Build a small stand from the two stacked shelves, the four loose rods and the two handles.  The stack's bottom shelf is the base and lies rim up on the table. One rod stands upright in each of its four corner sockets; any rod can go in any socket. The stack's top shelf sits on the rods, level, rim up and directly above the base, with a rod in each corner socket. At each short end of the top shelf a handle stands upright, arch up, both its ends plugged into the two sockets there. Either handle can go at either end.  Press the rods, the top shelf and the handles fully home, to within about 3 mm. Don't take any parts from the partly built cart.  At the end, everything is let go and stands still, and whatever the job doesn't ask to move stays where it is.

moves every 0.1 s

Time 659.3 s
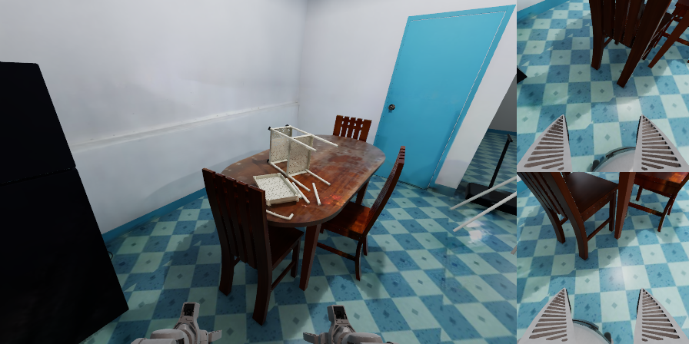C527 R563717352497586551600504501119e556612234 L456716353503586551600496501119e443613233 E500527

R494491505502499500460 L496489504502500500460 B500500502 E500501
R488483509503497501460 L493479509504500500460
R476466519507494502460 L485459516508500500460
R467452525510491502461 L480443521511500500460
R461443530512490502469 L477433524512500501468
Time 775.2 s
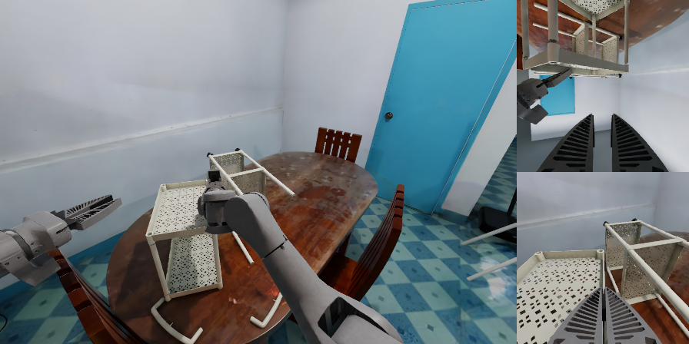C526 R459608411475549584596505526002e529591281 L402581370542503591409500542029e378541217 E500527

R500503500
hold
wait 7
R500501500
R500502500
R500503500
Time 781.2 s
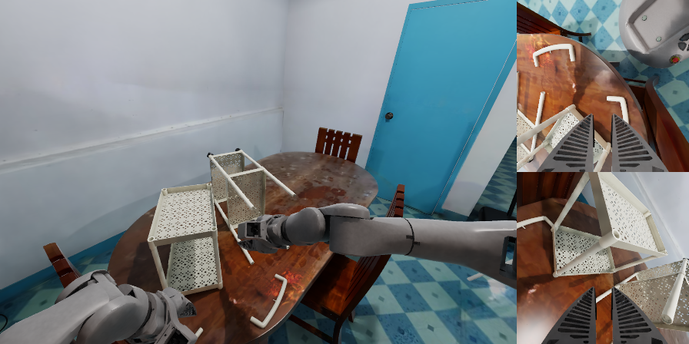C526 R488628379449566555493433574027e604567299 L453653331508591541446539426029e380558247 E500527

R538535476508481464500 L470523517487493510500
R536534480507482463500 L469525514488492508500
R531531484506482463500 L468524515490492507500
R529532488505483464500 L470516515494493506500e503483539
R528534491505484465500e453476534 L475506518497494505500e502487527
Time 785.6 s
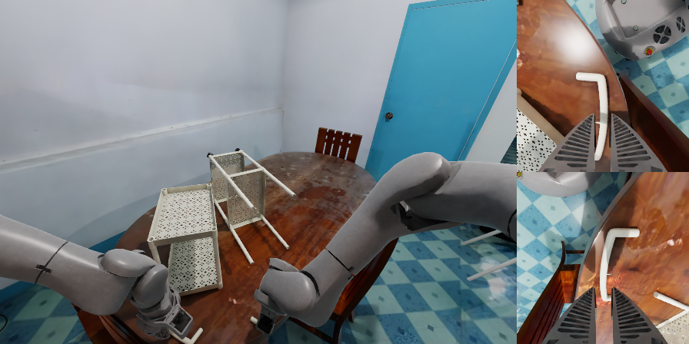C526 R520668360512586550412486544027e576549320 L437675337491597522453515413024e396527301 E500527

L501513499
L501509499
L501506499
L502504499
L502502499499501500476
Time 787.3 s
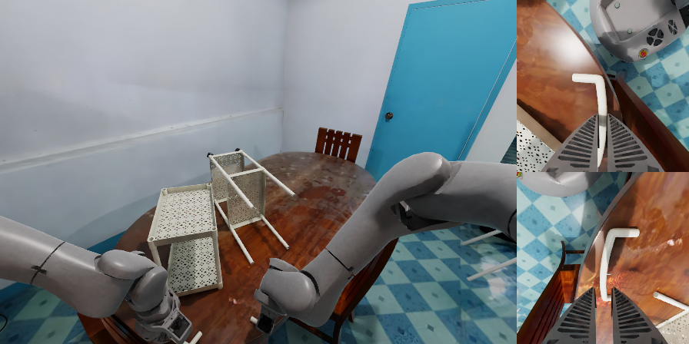C526 R520668360512586550412486544027e576549320 L438672332492598519449512415012e396523300 E500527

L521442494502514503490
L528436495503519503490
L532433498504522504490
L533433499504523504490
L531435500505525505490
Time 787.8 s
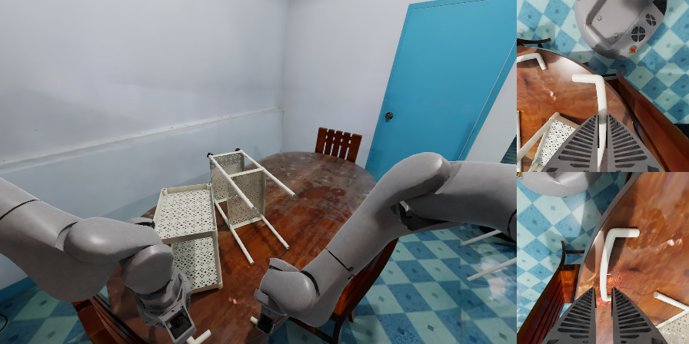C526 R520668360512586550412486544027e576549320 L452642326493597524423510437012e399501297 E500527

L529435502505526506490
L526435506506527508490
L523436509506528508490
L517438514506529510490
L513437520507529510490
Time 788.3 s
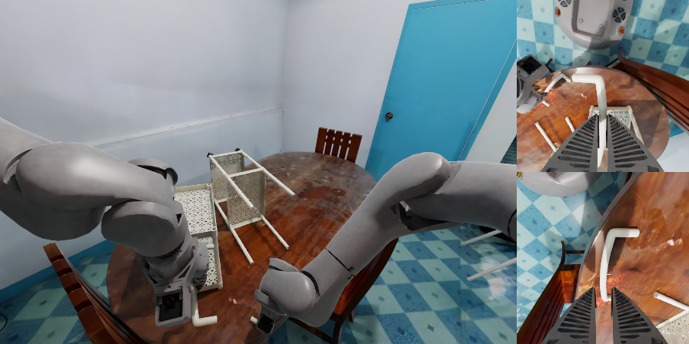C526 R520668360512586550412486544027e576549320 L463612329495593536402501481012e404478284 E500527

L506439528508529511490
L502440533509529511490e504468453
L496442539510528512490e505474458
L490444542511527513490
L484448546511527515490
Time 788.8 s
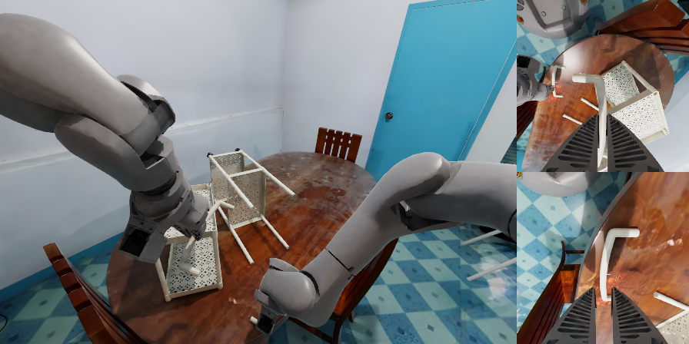C526 R520668360512586550412486544027e576549320 L462586346498586551406480529012e404467266 E500527

L481450548511527515490
L476456550510525517490
L474460550510523517490
L473470548510520517490
L474479544509516516490
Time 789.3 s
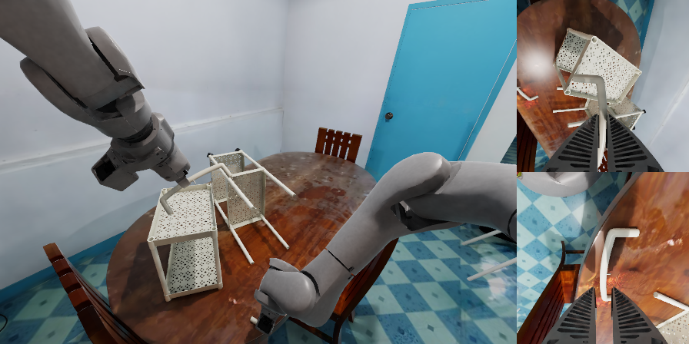C526 R520668360512586550412486544027e576549320 L451566371499574567437447557012e400469262 E500527

L477489542509513515490
L477495542509512514490
L478504543509510513490
L478512543509508513490
L481519546510507512490
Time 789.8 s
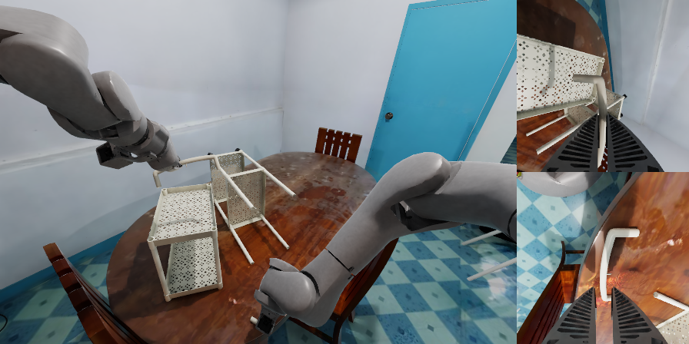C526 R520668360512586550412486544027e576549320 L439565394496559580464424554012e398476270 E500527

L481523549511506512490
L480528551511505511490
L480533551511504509490
L479537550511503508490
L479541549510503507490
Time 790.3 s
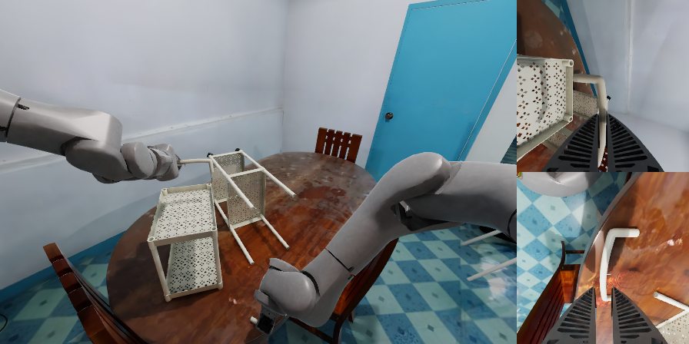C526 R520668360512586550412486544027e576549320 L429577420493539592482409538012e401486289 E500527

L479544546510502506490
L479544544510502505490
L487540530506501504490
L493534518503501502490
L499520509e503520511
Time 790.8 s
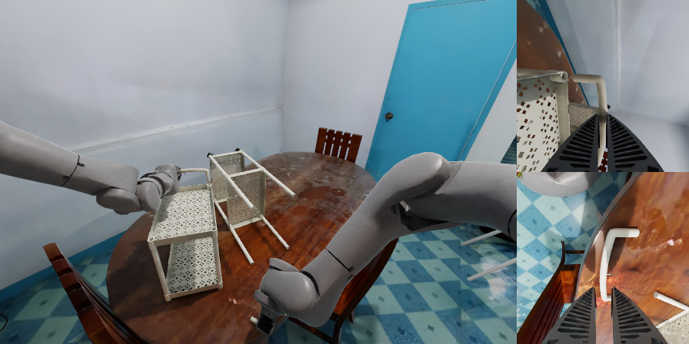C526 R520668360512586550412486544027e576549320 L421593436493528596489404527012e407502305 E500527

L500512504
L500504501
hold
L500497502
L501497502
L501497502
L500496502
L500496502
L500496502
L501496502
L501496502
L501497502
L501497502
L500497502
L500497502
L500497502
L500497502
L500497502
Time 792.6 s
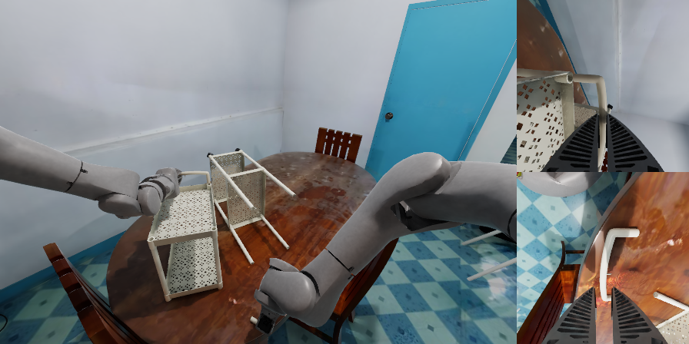C526 R520668360512586550412486544027e576549320 L421596436493528596489404527012e407505306 E500527

L501498501
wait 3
L501501501
L501503500
L502506500500499501490
L502507500
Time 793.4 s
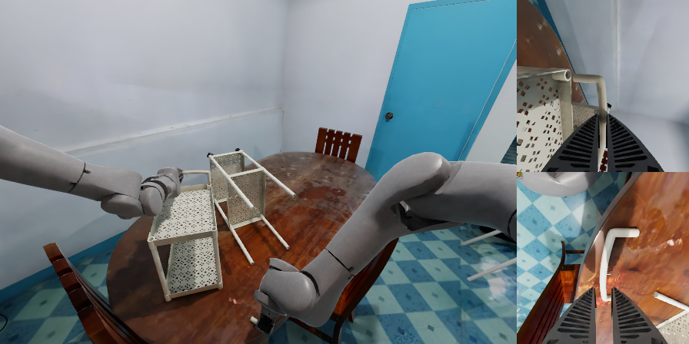C526 R520668360512586550412486544027e576549320 L423596437494526596489404525011e407506306 E500527

L499509499
L496509499
L497507500
L497506501
L498504502
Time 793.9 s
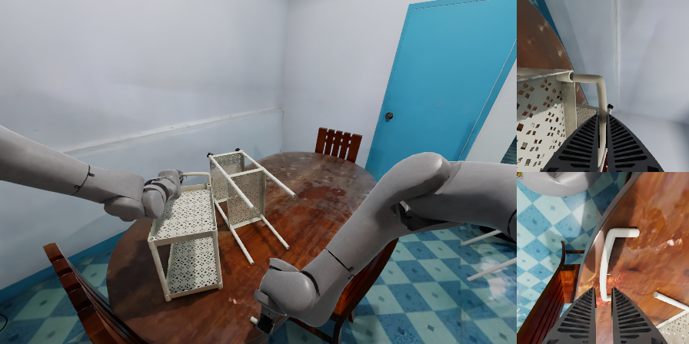C526 R520668360512586550412486544027e576549320 L422598438493526596490404526011e408507308 E500527

L498504502
L499506500
L500507499
L500508498
L500508498
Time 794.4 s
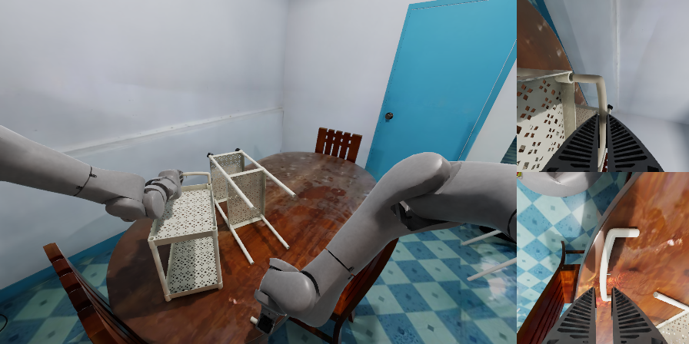C526 R520668360512586550412486544027e576549320 L422598438493526596490404525011e408508308 E500527

L499508497
L499508497
L499508497
L499508497
L499508497
L499508497
L499508497
L499508497
L499506498
L499505498
L499503498
L499500498
L499497497
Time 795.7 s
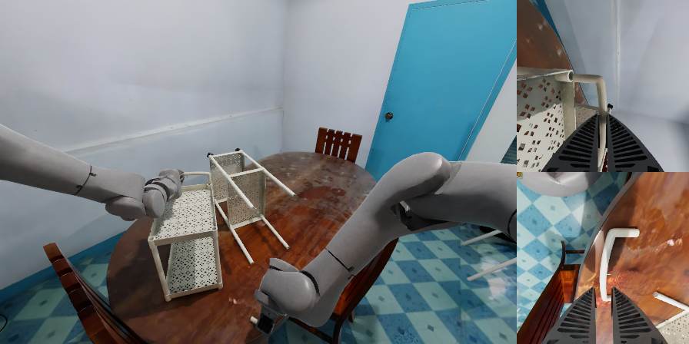C526 R520668360512586550412486544027e576549320 L422598438493526596490404525011e408507308 E500527

L498495497
L497497497
L497500497
L496502497
L496504498
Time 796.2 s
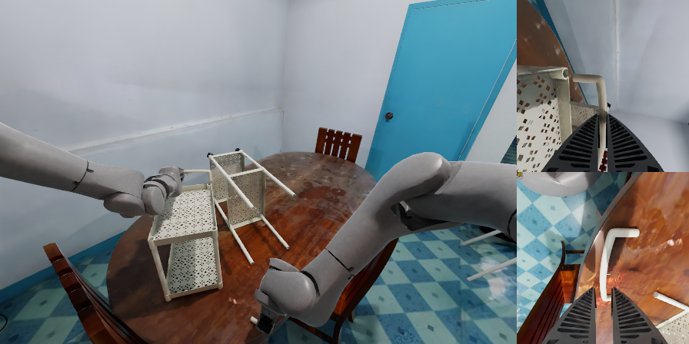C526 R520668360512586550412486544027e576549320 L423595438494526596490404525011e408506307 E500527

L496504498
L496504498
L496504498
L496504498
L496504498
L497503499
L499502499
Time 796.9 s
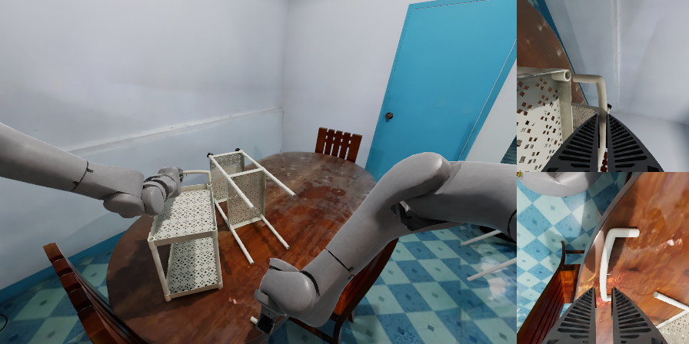C526 R520668360512586550412486544027e576549320 L422596438493527596489404526011e408506307 E500527

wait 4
L499502499
L499504499499501500490
L499505498
L501504500499501500490
L502503501
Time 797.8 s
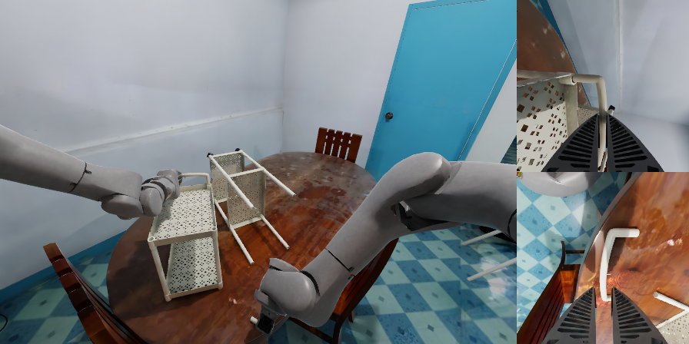C526 R520668360512586550412486544027e576549320 L421598436492529595489405528011e407506307 E500527

L502503501
L503503502
L503502503
L503501504
L503500505
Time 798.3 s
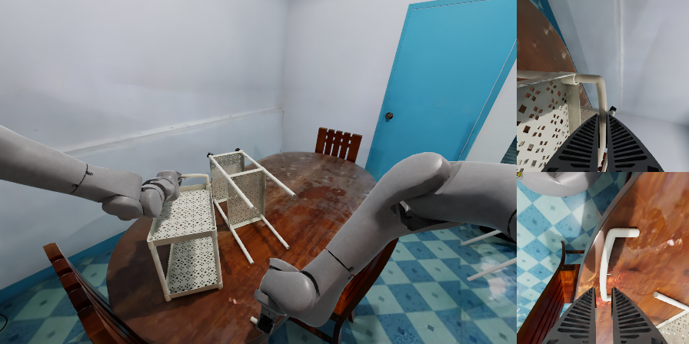C526 R520668360512586550412486544027e576549320 L420599437492529595489405528011e408507307 E500527

L504501504
L504502502
L504502501
L504501501
L504500502
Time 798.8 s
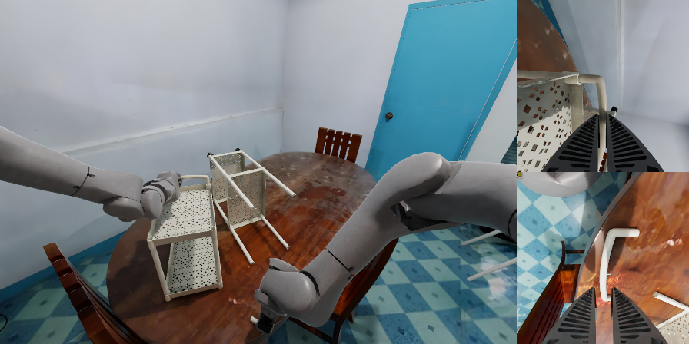C526 R520668360512586550412486544027e576549320 L420601437492529595489405529011e408507308 E500527

L504499502
L504498502
L504498502
L504498502
L504498502
L503498502
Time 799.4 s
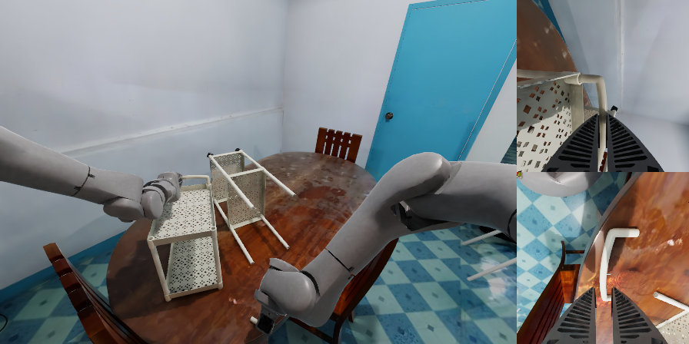C526 R520668360512586550412486544027e576549320 L421601437493529595490405528011e408508308 E500527

L502499501
hold
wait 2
L501500499502500501490
L501500499504500501490
L501503497505500502490
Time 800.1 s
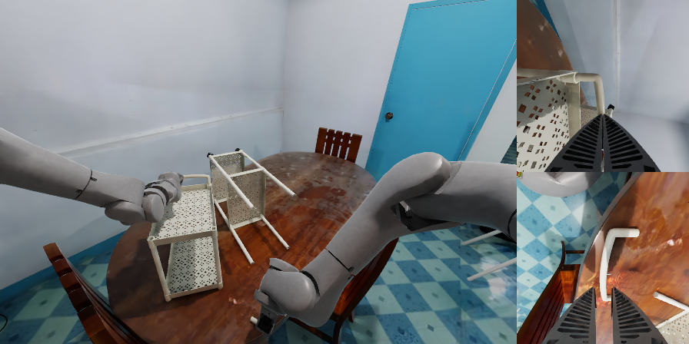C526 R520668360512586550412486544027e576549320 L422600437493524597490403524000e408510309 E500527

L500505495507500502500
L499507495506500502500
L498511495505499502500
L500500500500500500500
L500500500500500500500
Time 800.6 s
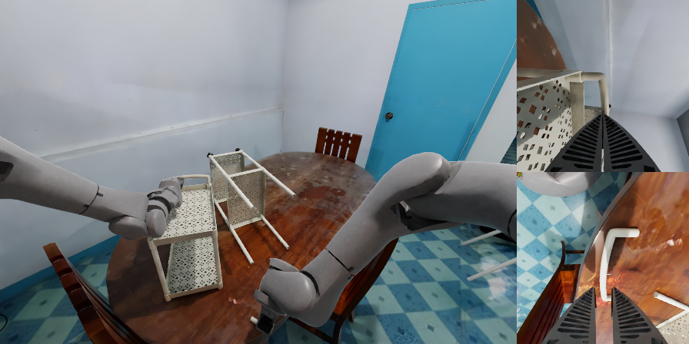C526 R520668360512586550412486544027e576549320 L422601436493517598492402516000e409515310 E500527

L499495501
hold
hold
hold
hold
L499500500500500500528
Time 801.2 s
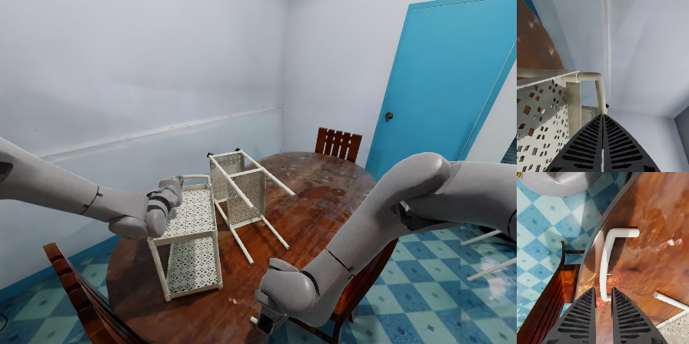C526 R520668360512586550412486544027e576549320 L422600436493516599492401515004e409515310 E500527

L499500500500500500528
L499500500500500500521
hold
hold
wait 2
L498501503
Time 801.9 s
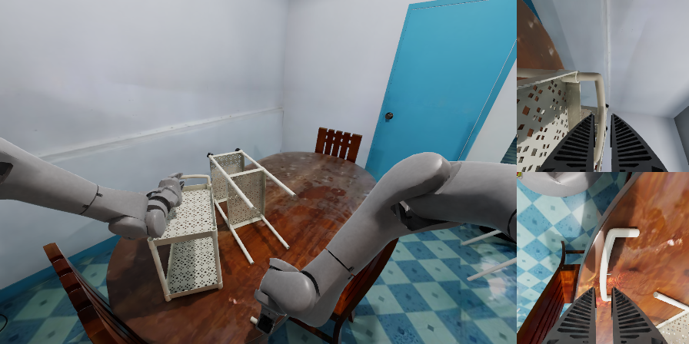C526 R520668360512586550412486544027e576549320 L422600437493515599492401515027e409515310 E500527

L497501506
L497503508
L499503508
L500502505500500500473
L502501502500500500473
